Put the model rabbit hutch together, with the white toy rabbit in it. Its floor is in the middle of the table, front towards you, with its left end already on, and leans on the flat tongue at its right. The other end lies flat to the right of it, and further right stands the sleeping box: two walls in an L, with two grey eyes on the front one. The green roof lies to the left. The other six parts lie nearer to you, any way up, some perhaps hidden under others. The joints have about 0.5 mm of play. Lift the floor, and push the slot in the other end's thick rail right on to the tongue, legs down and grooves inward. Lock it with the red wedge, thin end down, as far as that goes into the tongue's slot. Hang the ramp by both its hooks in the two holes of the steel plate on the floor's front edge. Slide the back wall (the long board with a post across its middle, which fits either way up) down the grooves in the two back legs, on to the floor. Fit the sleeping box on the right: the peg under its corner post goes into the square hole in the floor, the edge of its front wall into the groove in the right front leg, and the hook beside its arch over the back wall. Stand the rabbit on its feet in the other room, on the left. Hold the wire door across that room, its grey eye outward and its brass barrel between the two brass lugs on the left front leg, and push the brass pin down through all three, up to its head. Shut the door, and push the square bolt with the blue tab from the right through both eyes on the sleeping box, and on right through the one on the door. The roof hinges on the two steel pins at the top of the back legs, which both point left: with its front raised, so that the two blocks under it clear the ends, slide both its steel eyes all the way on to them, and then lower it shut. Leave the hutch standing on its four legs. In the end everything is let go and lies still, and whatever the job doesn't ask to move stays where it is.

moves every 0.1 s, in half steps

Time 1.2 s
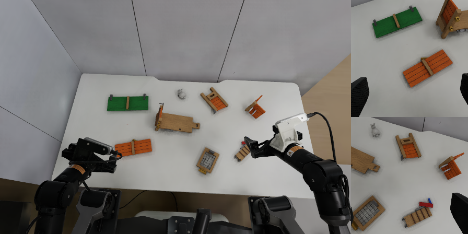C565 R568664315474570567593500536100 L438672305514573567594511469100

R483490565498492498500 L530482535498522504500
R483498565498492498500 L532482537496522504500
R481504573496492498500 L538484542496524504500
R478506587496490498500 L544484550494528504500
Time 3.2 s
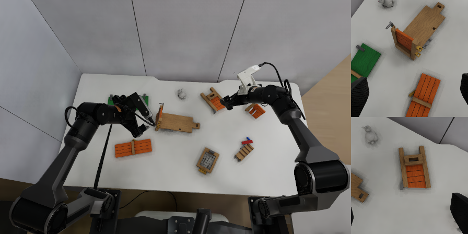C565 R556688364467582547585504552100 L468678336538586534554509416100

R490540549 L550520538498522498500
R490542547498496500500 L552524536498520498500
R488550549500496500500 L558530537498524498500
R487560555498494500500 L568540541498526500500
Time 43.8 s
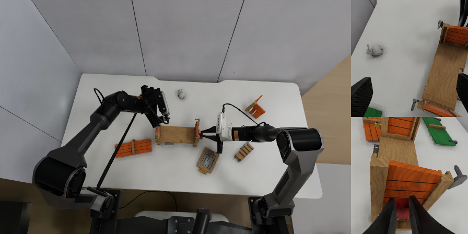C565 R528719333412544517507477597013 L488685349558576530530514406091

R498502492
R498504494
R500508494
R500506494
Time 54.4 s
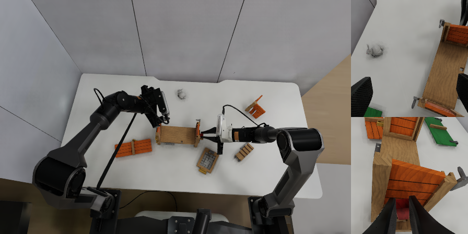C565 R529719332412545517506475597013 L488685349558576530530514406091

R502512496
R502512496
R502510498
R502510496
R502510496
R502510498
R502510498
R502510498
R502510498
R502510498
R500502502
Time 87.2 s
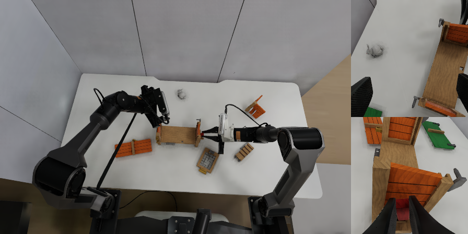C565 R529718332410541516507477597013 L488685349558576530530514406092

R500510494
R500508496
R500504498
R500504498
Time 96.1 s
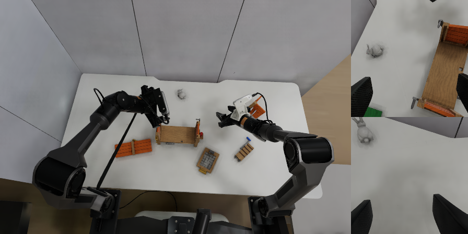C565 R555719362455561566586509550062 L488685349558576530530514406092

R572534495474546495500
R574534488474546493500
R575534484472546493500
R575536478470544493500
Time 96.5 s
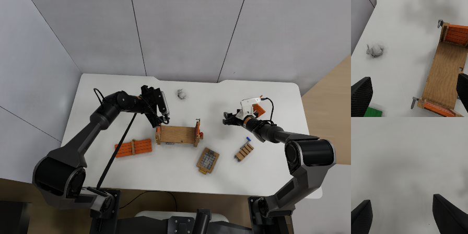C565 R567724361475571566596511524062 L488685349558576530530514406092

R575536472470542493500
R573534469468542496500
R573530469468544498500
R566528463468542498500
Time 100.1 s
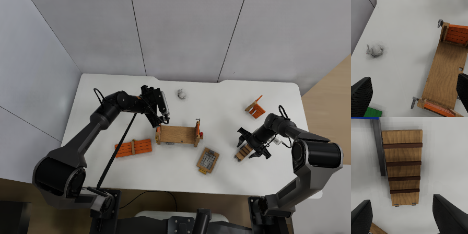C565 R578733317476595480565501424062 L488685349558576530530514406092

hold
hold
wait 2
R498512500500498498500
R496522498
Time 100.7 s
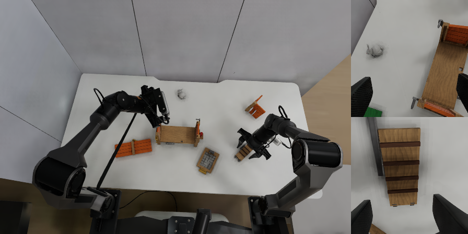C565 R578734316476595479565500424062 L488685349558576530530514406092

R496528500
R498520504
R498516506506498498500
R498516508506500498500
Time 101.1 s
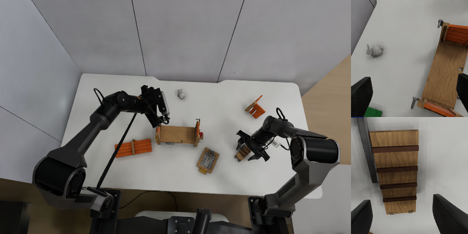C565 R578737315476595478565499424062 L488685349558576530530514406092

R498518506
R496520506
R496520506
R498516508
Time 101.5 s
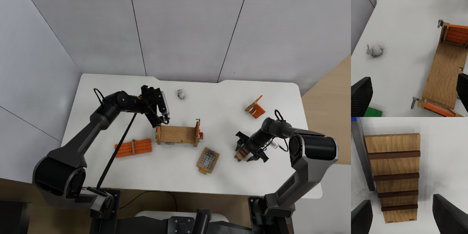C565 R577740315476595479565499424062 L488685349558576530530514406092

R498510508
R498504508
R498502508
R498502506
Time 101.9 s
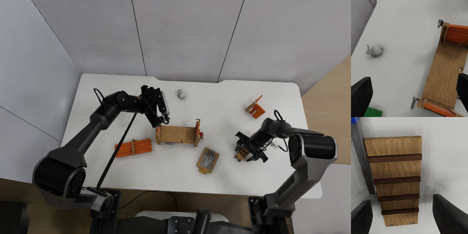C565 R577741315477595479565499424062 L488685349558576530530514406092

R498502506
R498502506
R500500504
hold
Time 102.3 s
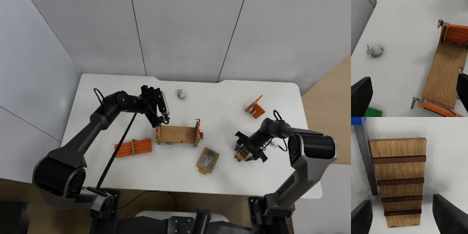C565 R577741315477595480565500424062 L488685349558576530530514406092

hold
hold
R500500502500500500467
R500500502500500500467
R500500502500500500480
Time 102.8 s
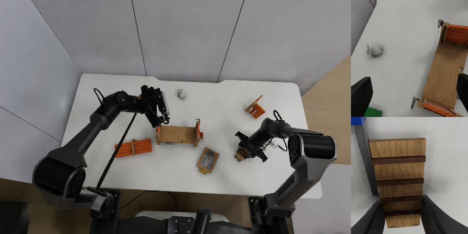C565 R577741315477595480565500424036 L488685349558576530530514406092

R500500500500500500493
R500500502500500500494
R500500502500500500494
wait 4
R500470500500500500464 L478494503498492500500
R500440500 L456488506496482500500
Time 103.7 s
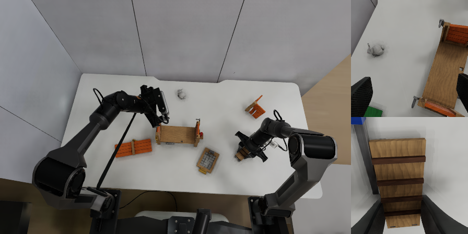C565 R577739316477595480565500424036 L487685349557576531533514406092

R500442498 L460488504496484500500
R500448504504488498490 L448488500494476500500
R498456510508476496490 L434486497492470502500
R498466510508476496490 L442488497492474502500
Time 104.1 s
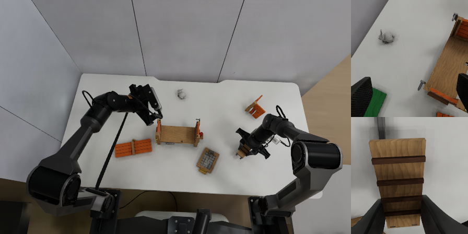C565 R576732317478596481569501428036 L478682350552576537545512412092

R499474514510470496490 L434486495492472500500
R499482516510464496490 L426486494492468500500
R501486514510470496490 L440490493492472500500
R499486518510466496490 L436488491492470500500
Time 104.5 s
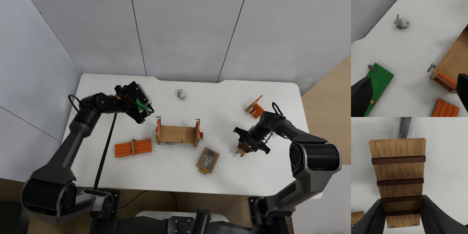C565 R576730320483597482580503440036 L468679350546578543560509420092

R497486522512462493490 L427488487492464500500
R499488518510470496490 L443492489494472500500
R497488518512468495490 L439492485494470500500
R495486522512462493490 L429490483494466500500
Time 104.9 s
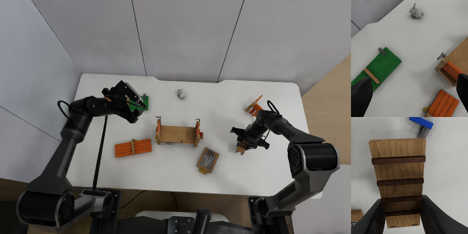C565 R575729322488598484590504456036 L458677349538579548573507432092

R497488520512470495490 L445492485494472500500
R495486526514468495490 L441492483496470500500
R493486528514462493490 L433492479496464500500
R488484537518454493490 L421490472496458498500
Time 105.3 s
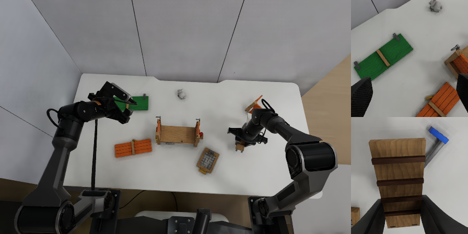C565 R573728325493599487597504474036 L447675346528580553584506447092

R488482539518452493490 L418488470496454498500
R486482539518452493490 L420488466496454498500
R484482539518452491490 L422490464496454498500
R482482539518452491490 L424490460498454498500
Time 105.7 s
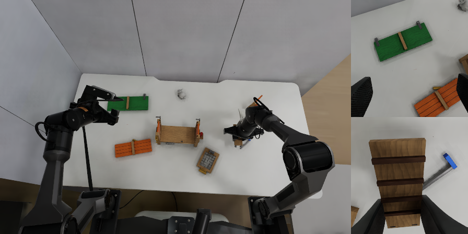C565 R570726330499600494600501501036 L434672341515580558595504470092

R482480539518452491490 L426492457498454498500
R480480539518452491490 L430492457500454498500
R478480539518452491490 L432492455500454498500
R474480539518452491490 L434492453500452498500
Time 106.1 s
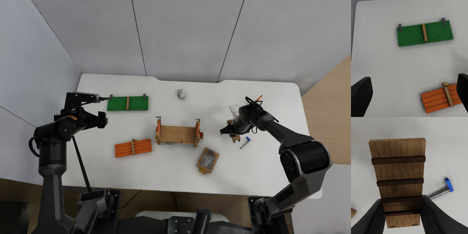C565 R566724335503600502596496527036 L423670334500580561600503496092

R472478539518452491490 L434492451502452498500
R470478537518452491490 L437492449502452498500
R470476537518452491490 L439494447502454498500
R468474538518452489490 L443494447504454500500
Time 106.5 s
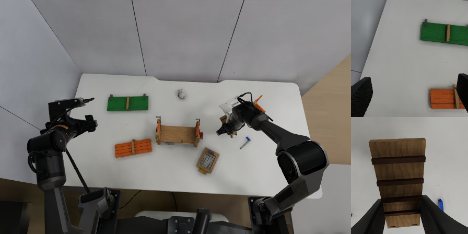C565 R561721340505599510587491548036 L414668327487579560598502520092

R466474538518452489490 L445494445504454500500
R464474536518454489490 L464496462504468500500
R462472534518454489490 L479498479500484500500
R460470534518452489490 L492502492
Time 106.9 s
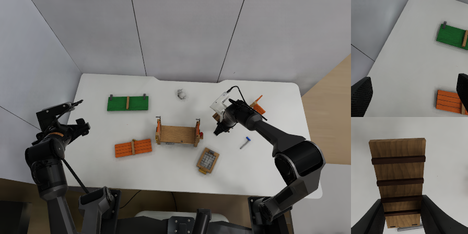C565 R555718344507598519572482567036 L408667320475577558592501538092

R458468534518452489490 L496502496
R455468532520452489490
R453466530520454489490
R451466530520454489490
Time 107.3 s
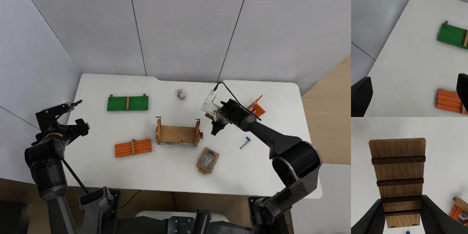C565 R548714348506596528550473582036 L407667320475578558592501539092

R449462530520454489490
R449462528519454487490
R447462525519454487490
R445460523521454487490
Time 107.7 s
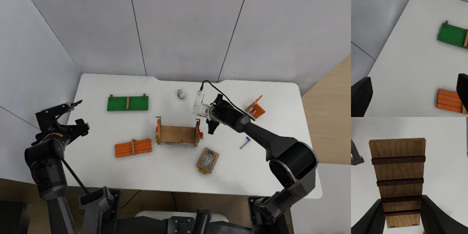C565 R539709351503592539523462589036 L407667320475578558592501539092

R445458521521454487490
R443456521521454487490
R441456519521454487490
R439456515521456487490
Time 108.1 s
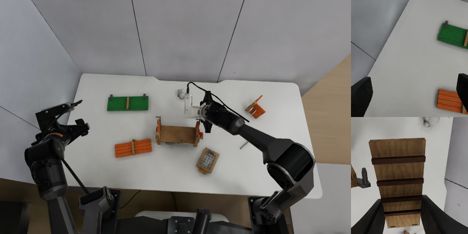C565 R530703353499588547497453588036 L407667320475578558592501539092

R438458511523456487490
R438460507521456485490
R436464503521456485490
R436472495519456483490
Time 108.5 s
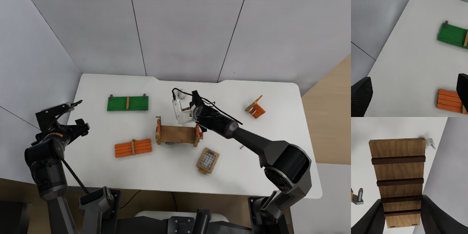C565 R520699353494584555472446579036 L407667320475578558592501539092

R435480489517456481490
R437496481513458477490
R439506473511458473490
R444520465509460472490
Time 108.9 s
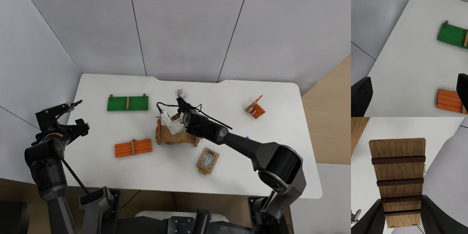C565 R509700349491582557447448566036 L407667320475578558592501539092

R452530458507462470490
R460538454506466466490
R466544450504466464490
R471548447504468464490
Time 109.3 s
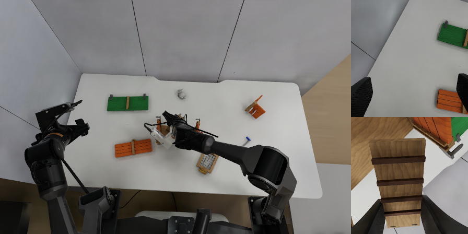C565 R501707340492582557426457552036 L407667320475578558592501539092

R475550445504468464490
R479550445506466462490
R483548445506466462490
R485546445508466462490
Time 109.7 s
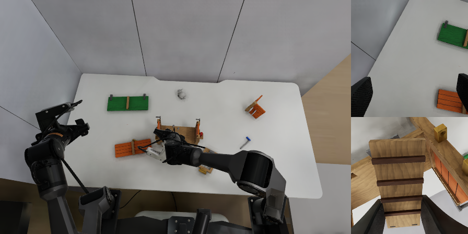C565 R496716330497582557410473535036 L407667320475578558592501539092

R487544447508466464490
R494526466507478474490
R499522470507480476490
R499520472507480478490
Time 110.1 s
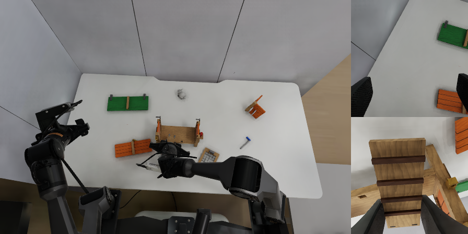C565 R494722323500581558404484522036 L407667320475578558592501539092

R499520472509480478490
R501522478507484482490
R503522488507488484490
R506518496505490488490
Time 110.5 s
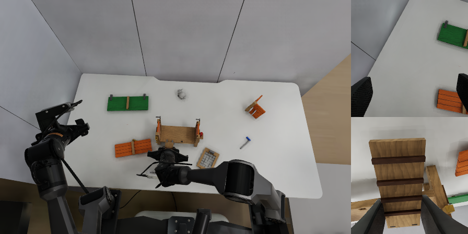C565 R492727319502580561401494512036 L407667320475578558592501539092

R506514500506492490490
R506512500506494492490
R504512498504494492490
R504512498504494492490
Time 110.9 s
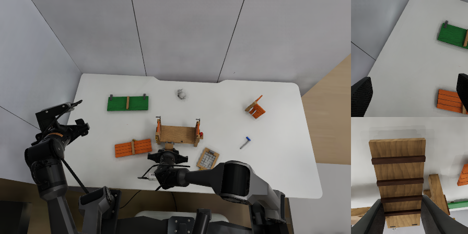C565 R493730318503579562400498508036 L407667320475578558592501539092

R504510498504494494490
R502504500504496496490
hold
R502498502
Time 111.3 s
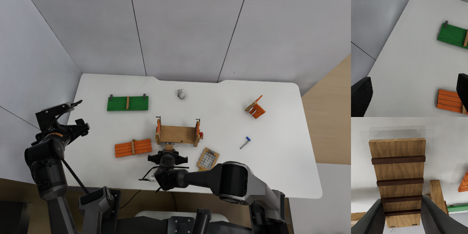C565 R493731317504578562400500506036 L407667320475578558592501539092

R504496504
R504496504
R502496504
R502496502
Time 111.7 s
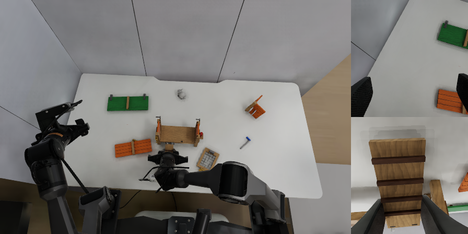C565 R493731318503578563400500505036 L407667320475578558592501539092

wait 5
R502498504
R504498508500502502490
R504502508
R502506506
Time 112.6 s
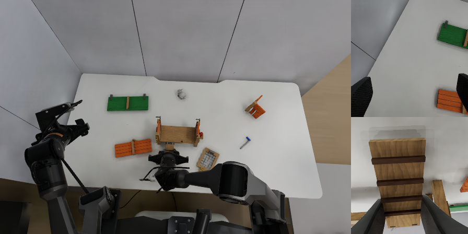C565 R493732318504578563400500506036 L407667320475578558592501539092

R498506504
R498506502
R498508502
R500510502
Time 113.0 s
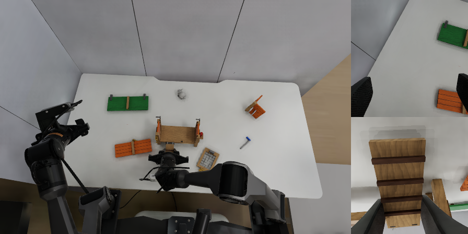C565 R493731318504577563400500506036 L407667320475578558592501539092

R498510502
R498512502
R498510500
R498510502
R498510502
R498510502
R498508500
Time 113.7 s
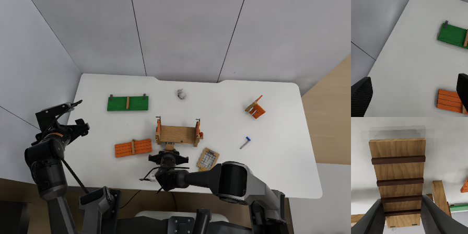C565 R493732318503578563400499506036 L407667320475578558592501539092

R498506500
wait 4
R496498500
R494498498
R498500498
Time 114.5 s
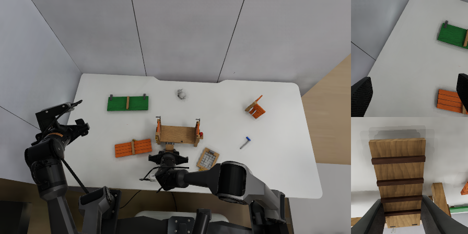C565 R493733318503578563400499506036 L407667320475578558592501539092

R502502498
R500500498
R498498500
hold
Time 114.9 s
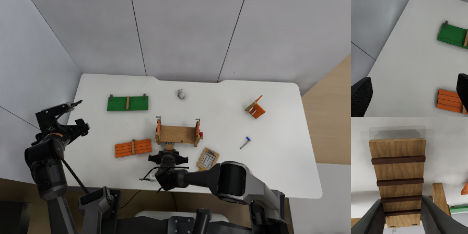C565 R493733318503578563400499506036 L407667320475578558592501539092

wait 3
R500502502
R502506502498500500490
R500506502
R498508500
R498506498
hold
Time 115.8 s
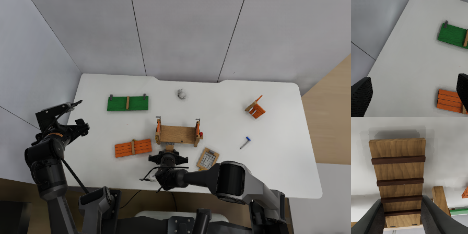C565 R493734318504578562400500506036 L407667320475578558592501539092

hold
hold
R500500500498500500514 L500500500500500500460
R500500500498500500513 L500500500500500500460
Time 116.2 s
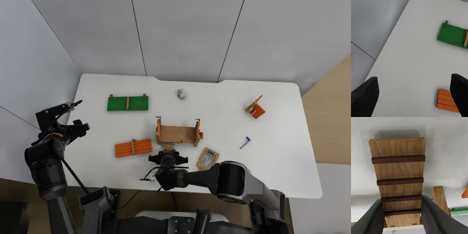C565 R493734318503578562400499506042 L407667320475578558592501539068

R498500500498500500510 L500500500500500500460
L500500500500500500479
L500500500500500500492
hold
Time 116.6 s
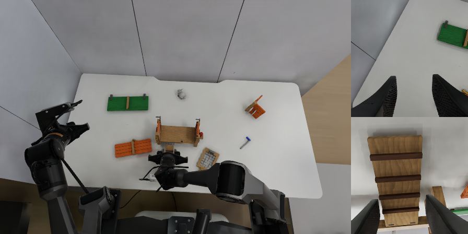C565 R493734318503579562400499506047 L407667320475578558592501539038

hold
hold
R499476488 L511522516496502494500
R499450476 L523544529491504488500
R510432492502506506500 L536560534489506486500
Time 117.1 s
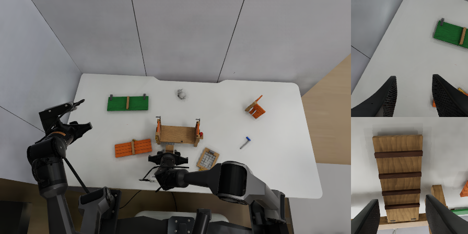C565 R493731316503579561400499507047 L410671322479580556593498537038

R518422507502514510500 L540570538487506487500
R525428521503518512500 L540566536487506489500
R536440532503522512500 L542564532487506489500
R544444542503524512500 L547566530486506491500
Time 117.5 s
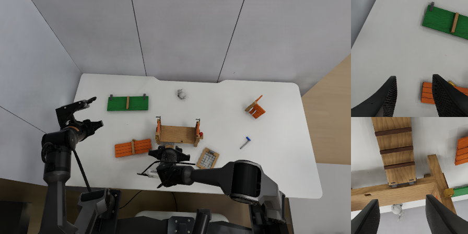C565 R495721320502579561401491515047 L417681327487586550594494534038

R548448546503526514500 L549568526486506491500
R552450544503528514500 L551568520486506493500
R554450543503528516500 L553570514486506493500
R552452542503528514500 L555568511486508495500
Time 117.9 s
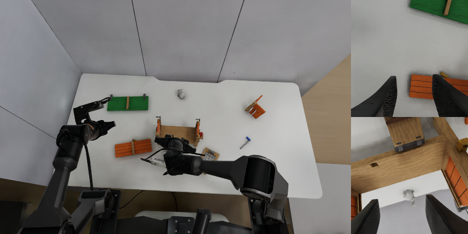C565 R500714326503579562405484526047 L425692329493590542595493532038

R554452539503528516500 L556568505486508497500
R556450537503528516500 L558568499486508497500
R558450535503526516500 L556566495486508497500
R560452535503526516500 L556566489484508499500
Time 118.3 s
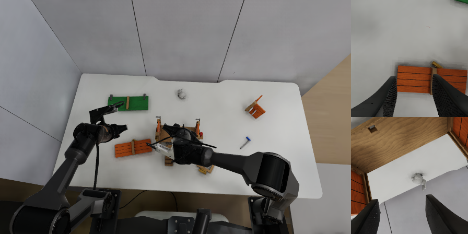C565 R509705334504578562412474540047 L435704328497594533596493528038

R562454533503528516500 L555566485484510501500
R560454531503528516500 L555566481486510501500
R561454527505528516500 L553566473486510503500
R563456525505526516500 L551564470486510503500
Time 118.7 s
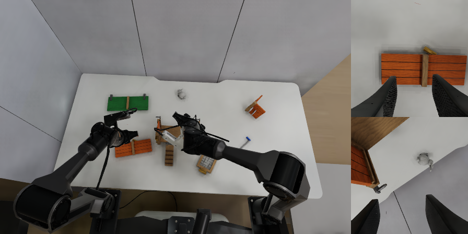C565 R517698340506578563421465551047 L444714324499597524597496523038

R561460521505526514500 L545558470488508503500
R547470514502520510500 L533544478492506502500
R541474510502516510500 L523540483494506502500
R538476506502516508500 L515538487496506502500
